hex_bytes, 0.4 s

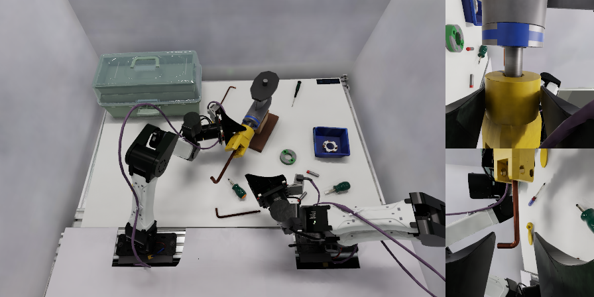R 74 773 330, -36 19 91, 24 97 -11, 46. L 54 796 522, 98 -1 19, -2 -100 5, 63. Camera 946, -2 87 50, 100 2 0

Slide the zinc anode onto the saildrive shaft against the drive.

80080080080080080070F84680682B7FE808802BDD
